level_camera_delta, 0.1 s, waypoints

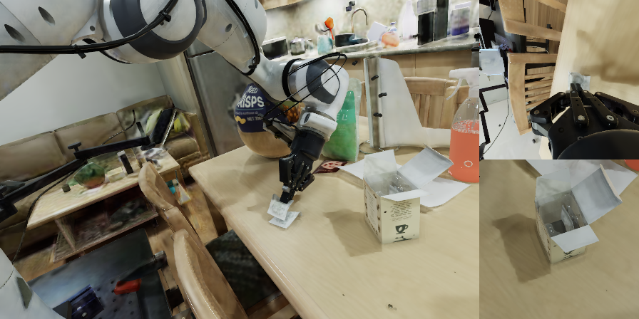R 27 368 574, -56 68 -47, 51 73 46, 6. Camera 416, -9 39 92, 97 23 0

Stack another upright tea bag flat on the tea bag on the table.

R504503493497498500494
